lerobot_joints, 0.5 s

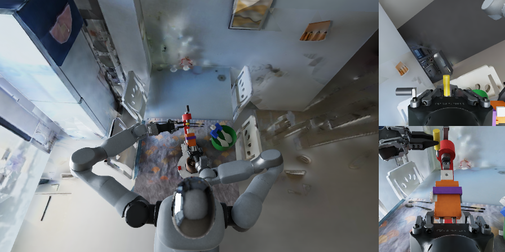R joints 11 54 -86 131 85 18 75, 460 -2 232, 87 30 -40, 28 -95 -11, 54. L joints 146 31 -85 -95 -60 -35 22, 537 38 367, 28 -95 -10, -84 -19 -51, 13. Camera -87 26 1425, 50 -1 -87, 3 -100 2
{"right_j1.pos": 11.1, "right_j2.pos": 54.1, "right_j3.pos": -86.3, "right_j4.pos": 130.8, "right_j5.pos": 85.0, "right_j6.pos": 17.9, "right_j7.pos": 74.9, "right_grip.pos": 53, "left_j1.pos": 145.6, "left_j2.pos": 30.8, "left_j3.pos": -84.6, "left_j4.pos": -95.1, "left_j5.pos": -59.8, "left_j6.pos": -35.0, "left_j7.pos": 22.3, "left_grip.pos": 13}

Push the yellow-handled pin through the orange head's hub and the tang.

{"right_j1.pos": 12.1, "right_j2.pos": 54.2, "right_j3.pos": -84.9, "right_j4.pos": 130.1, "right_j5.pos": 87.2, "right_j6.pos": 17.0, "right_j7.pos": 73.9, "right_grip.pos": 13, "left_j1.pos": 148.9, "left_j2.pos": 31.4, "left_j3.pos": -88.8, "left_j4.pos": -95.6, "left_j5.pos": -58.3, "left_j6.pos": -32.7, "left_j7.pos": 21.3, "left_grip.pos": 0}
